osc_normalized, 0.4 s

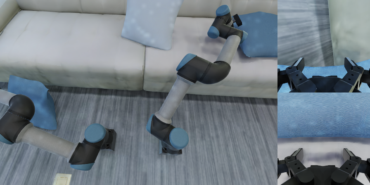R 773 -686 439, 5 -64 -77, -100 -8 0, 85. L 276 1112 219, 63 -7 -77, 76 -14 63, 85. Camera -156 -19 1214, 46 3 -89, 6 -100 0

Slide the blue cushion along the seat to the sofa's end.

[0.000, 0.002, 0.000, 0.000, 0.000, 0.000, -1.00, 0.001, 0.011, -0.080, -0.013, -0.009, 0.007, -1.00]
